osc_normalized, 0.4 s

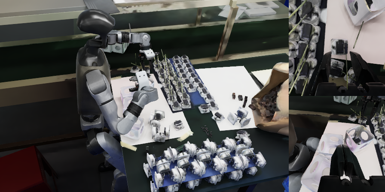R 183 -1 136, -16 87 -47, 98 18 -1, 0. L 284 225 65, 3 -40 -91, -99 -14 3, 35. Camera 21 -893 933, 16 71 -69, 98 -21 1

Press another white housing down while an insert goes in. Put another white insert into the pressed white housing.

[-0.003, 0.026, -0.187, 0.001, -0.003, -0.002, 1.00, 0.003, -0.021, -0.088, 0.072, -0.033, -0.003, 0.13]
